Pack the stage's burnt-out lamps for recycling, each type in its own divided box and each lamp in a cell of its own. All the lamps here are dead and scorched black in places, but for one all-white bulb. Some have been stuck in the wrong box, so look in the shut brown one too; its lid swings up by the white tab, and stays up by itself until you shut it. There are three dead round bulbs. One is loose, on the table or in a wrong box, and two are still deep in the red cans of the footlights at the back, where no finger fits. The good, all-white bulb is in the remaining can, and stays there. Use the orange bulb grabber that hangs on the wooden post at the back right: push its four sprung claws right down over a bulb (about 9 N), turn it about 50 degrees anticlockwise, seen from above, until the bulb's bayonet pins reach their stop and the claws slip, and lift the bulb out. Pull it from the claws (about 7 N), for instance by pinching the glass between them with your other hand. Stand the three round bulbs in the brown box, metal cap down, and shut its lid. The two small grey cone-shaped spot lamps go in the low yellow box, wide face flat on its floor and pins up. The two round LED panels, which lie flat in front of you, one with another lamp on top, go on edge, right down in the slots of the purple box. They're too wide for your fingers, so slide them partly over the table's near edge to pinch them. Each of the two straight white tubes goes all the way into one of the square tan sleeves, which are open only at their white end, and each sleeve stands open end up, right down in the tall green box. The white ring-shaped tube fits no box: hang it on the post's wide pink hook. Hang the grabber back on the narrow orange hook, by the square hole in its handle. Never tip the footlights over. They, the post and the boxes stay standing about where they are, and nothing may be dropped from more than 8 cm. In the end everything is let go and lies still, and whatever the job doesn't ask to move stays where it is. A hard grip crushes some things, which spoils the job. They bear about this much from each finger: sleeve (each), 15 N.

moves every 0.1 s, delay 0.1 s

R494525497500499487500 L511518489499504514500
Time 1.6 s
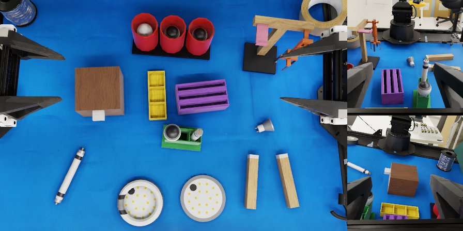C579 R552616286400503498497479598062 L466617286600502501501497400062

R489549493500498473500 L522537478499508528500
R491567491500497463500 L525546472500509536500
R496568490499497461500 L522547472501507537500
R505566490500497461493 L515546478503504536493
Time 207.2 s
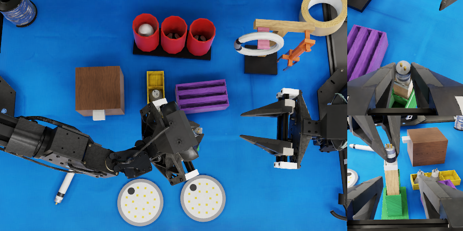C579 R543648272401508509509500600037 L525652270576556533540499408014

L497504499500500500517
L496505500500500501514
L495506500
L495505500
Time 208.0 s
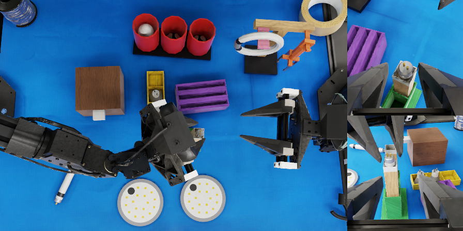C579 R543648272401508509509500600037 L524653270576556533540499408030

hold
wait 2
L499486499500500498500
L498473496499501496500
L485471485507507504500
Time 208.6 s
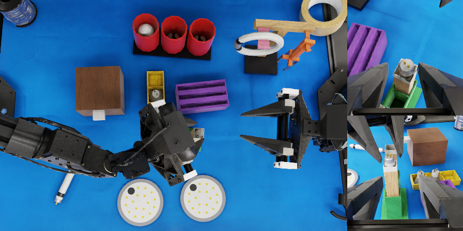C579 R543648272401508509509500600037 L523650269576556532539500408030

L473477474515512513500
L464498462522518520500
L462514457524522523500
L461522458525525524500
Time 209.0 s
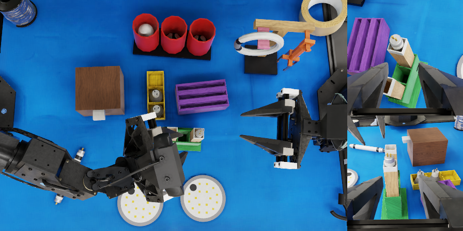C579 R543648272401508509509500600037 L513651259569564532517529406030

L458527462526525525500
L455530466526526525500
L453531468525527525500
L451530472524528526505
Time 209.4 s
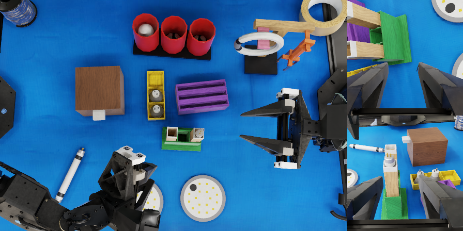C579 R543648272401508509509500600037 L496660244557575533467558425030

L450529475524528526505
L449527478524528526500
L447526480524529526500
L446524483523529527500
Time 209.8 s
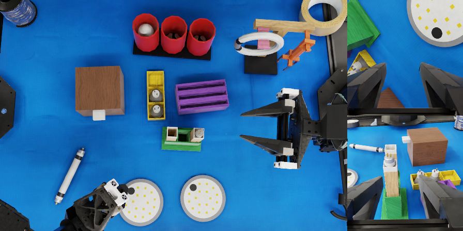C579 R543648272401508509509500600037 L480668237546581537431559458034

L446522486522529527500
L446519490522530527500
L445518492521530527500
L448516495520528526500
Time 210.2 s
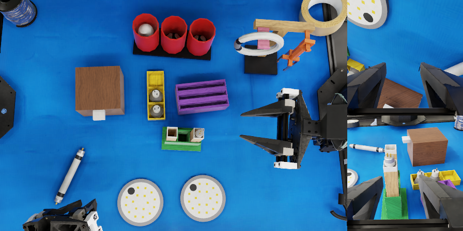C579 R543648272401508509509500600037 L462674232534584543407536504034

L450514498519526525500
L458511501516522522500
L464509502513519519500
L478506502508511511500
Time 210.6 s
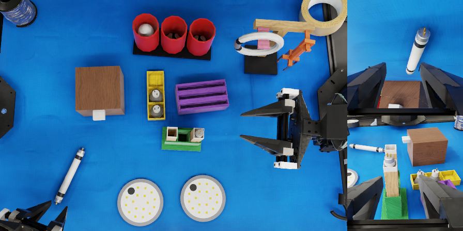C579 R543648272401508509509500600037 L446678230525583550408505538034

L490504502504504505500
L497503502502501502500
L498504503
L499503502
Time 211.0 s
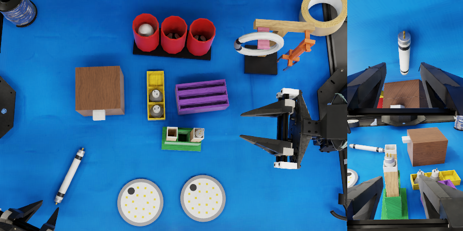C579 R543648272401508509509500600037 L444678230524582551408502540034

L499503502
L500502502
hold
hold
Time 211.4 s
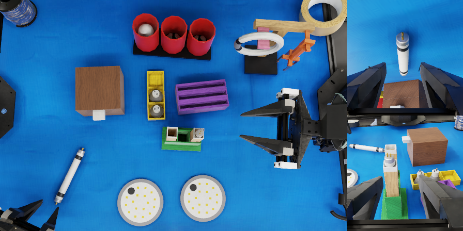C579 R543648272401508509509500600037 L444678231524582552409501540034

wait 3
L500505505501499501500
L500511509502499501500
L502515509
L502515507501499500500
L503513506
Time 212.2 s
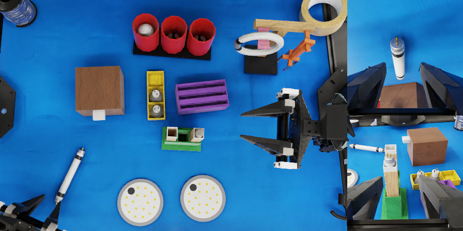C579 R543648272401508509509500600037 L444683234522581554408498540034

L502509504
L502508502
L502508501
L503508502
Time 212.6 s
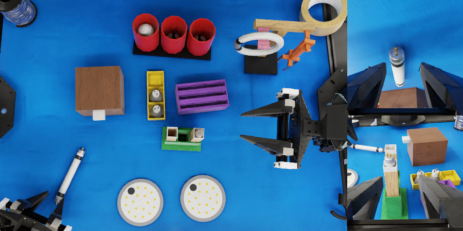C579 R543648272401508509509500600037 L444686235522581554408498540034

L503508502
L503506499498500499500
L503504498497500498500
L503502497
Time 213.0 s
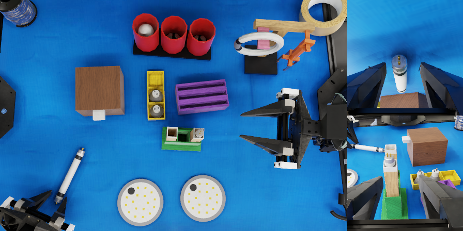C579 R543648272401508509509500600037 L445688234523582553408499540034

hold
hold
hold
L500499500500499500492
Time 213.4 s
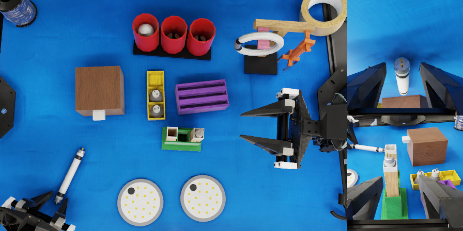C579 R543648272401508509509500600037 L446688234523582552408500540033

L500500500500499500492
L500500500500500500484
L500500500500500500484
L500500500500500500486
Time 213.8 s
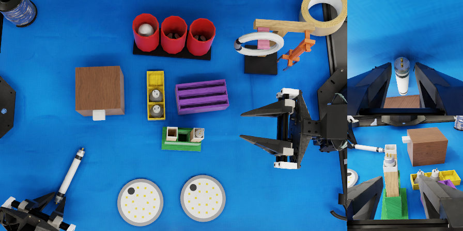C579 R543648272401508509509500600037 L446688234523582552408500540015

L500500500500500500491
L500500500500500500494
L499500500500500500494
hold
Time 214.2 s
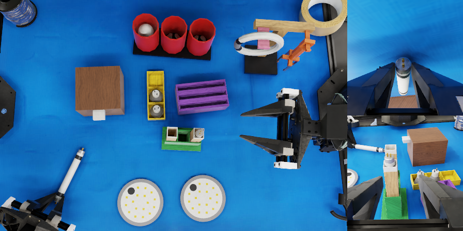C579 R543648272401508509509500600037 L446688234523582552408500540015

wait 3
L501490497498500499490
L502481495497500498490
L508466497495492506490
L513456500493483514490
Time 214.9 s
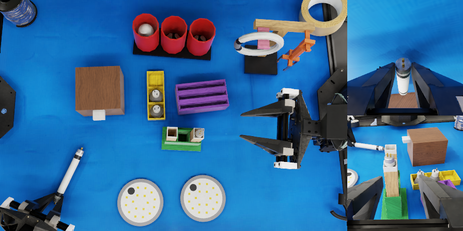C579 R543648272401508509509500600037 L446683234516584552406496535015

L527458498486475521490
L536465495479471523490
L545466492472473522490
L551464491467475520490
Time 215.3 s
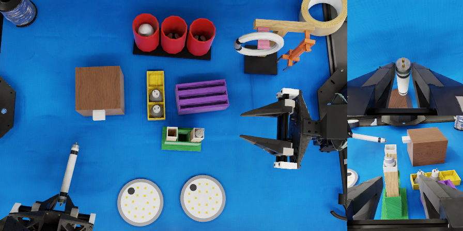C579 R543648272401508509509500600037 L455672234482592535403477510015

L558458495463479516490
L563452499461482512490
L564448507461486505490
L562445514461488500490
